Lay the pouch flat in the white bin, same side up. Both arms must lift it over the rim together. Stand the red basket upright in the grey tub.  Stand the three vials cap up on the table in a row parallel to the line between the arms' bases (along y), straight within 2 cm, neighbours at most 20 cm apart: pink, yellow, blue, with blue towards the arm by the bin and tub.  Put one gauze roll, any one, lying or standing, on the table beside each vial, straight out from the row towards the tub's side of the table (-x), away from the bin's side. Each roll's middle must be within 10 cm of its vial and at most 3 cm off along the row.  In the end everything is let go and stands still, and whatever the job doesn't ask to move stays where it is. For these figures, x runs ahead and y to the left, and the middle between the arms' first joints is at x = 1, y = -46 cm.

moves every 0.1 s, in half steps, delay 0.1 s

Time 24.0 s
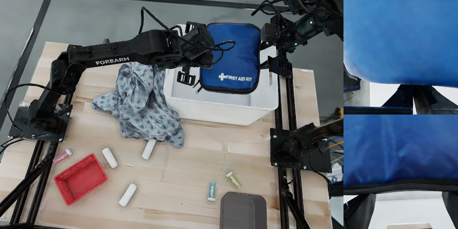C569 R570650354463592508517499599064 L525656365552565556485571431000

R486522507499494503500 L523508492501508494500
R485526503 L521512484499508496500
R484526498498496501500 L518514483499506498500
R483528497 L517518479498506501500
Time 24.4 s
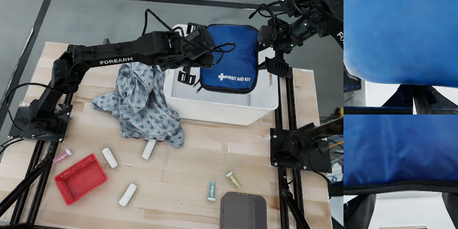C569 R571655356465593507517499599064 L525660367551565556484571432000

R482524498499496503500 L519516478499508498500
R482526498499494503500 L517518482499508498500
R483524499500494500500 L517518482499506498500
R483524499 L517516479498506501500
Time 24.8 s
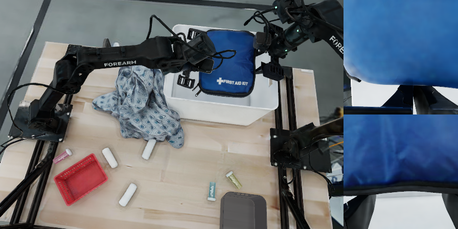C569 R571661356468595506516499599064 L525666367548568556480570432000

R482522498499496503500 L517512479497506499500
R482524498499496503500 L516512480497508499500
R482524498498496501500 L516514480498508501500
R482526498498496501500 L517516482498506501500
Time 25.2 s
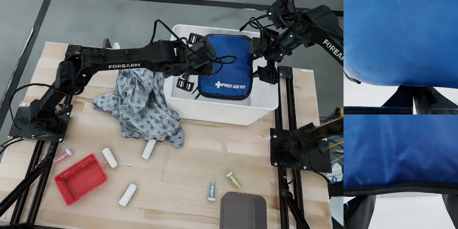C569 R570667356471596506516499599064 L525672367545570555476569431000

R483526497498496501500 L517518482497506502500
R482526498500496500500 L517516482497506502500
R483526499500496500500 L517516482498506501500
R483524499500496500500 L517514482498506501500
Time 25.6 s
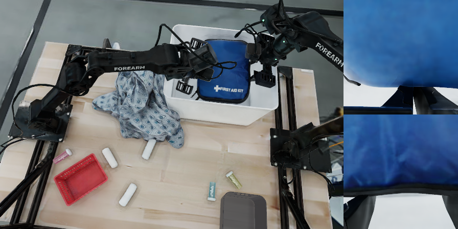C569 R570673355475597505516499599064 L525678367541574554471566431000

R483520499 L515512483497506499500
R483522499498496501500 L515514483497506499500
R483524499498496501500 L516516484496504501500
R483526499500496500500 L516518484497504502500
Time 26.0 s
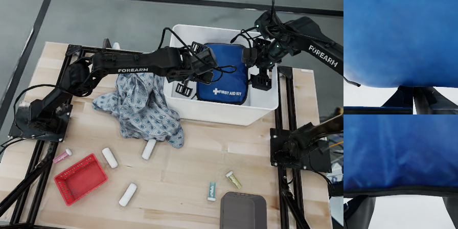C569 R571679355479598504516500599064 L525683366538576553468564430000

R482522498 L515514483497504499500
R483522499501496502500 L516516484497504499500
R481522501500496500500 L516516484497502499500
R483524499 L516516484496502498500
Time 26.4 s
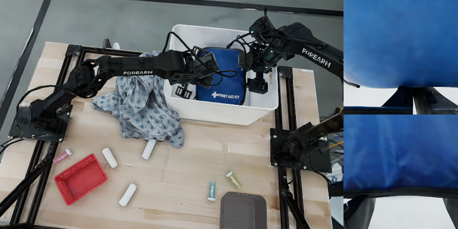C569 R571685355483598503515499599064 L525689366533579552465561429000

R483524499499498503500 L514518486494502499500
R481524501501498502500 L516516487497502499500
R481522501500496500500 L517514486497502499500
R484522501 L514514486496502498500
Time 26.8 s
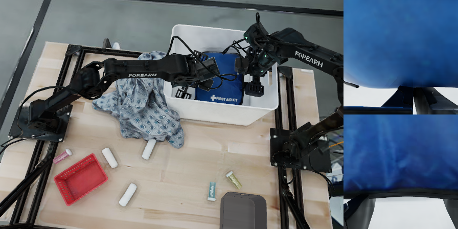C569 R570691355487599503515500599064 L524695366529581550463558428000

R484522501501496502500 L512512485495500496500
R486524500501498502500 L512516485495500496500
R486524500500496500500 L511518488496500498500
R486524500 L511518488496500498500
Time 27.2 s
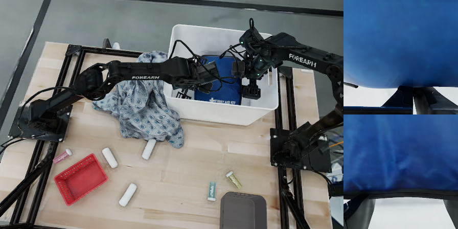C569 R570696355489599502515499599064 L524700365526583549463556425000

R487524502500498500500 L511518488496498498500
R488526501 L509516489496498498500
R488522501500498500500 L509514492
R488520501 L511512491498500497500
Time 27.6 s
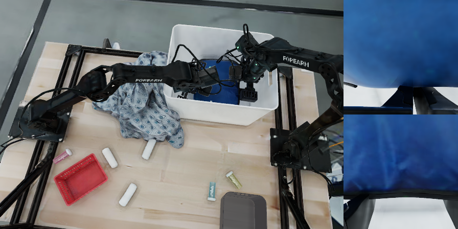C569 R570702355492600501514500599064 L523706364523585548464553423000

R489520502501498502500 L511514491496498498500
R489518502501498502500 L510510493
R488516501 L510508493
R488512501501498502500 L511506491498500497500
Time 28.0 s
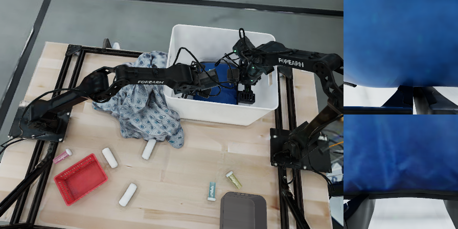C569 R570706355493600501514500599064 L523711364522586547465552422000

R488510501 L511504491
R488506501 L510500493
R488506501501498502500 L510502493499500496500
R491500501 L507500496
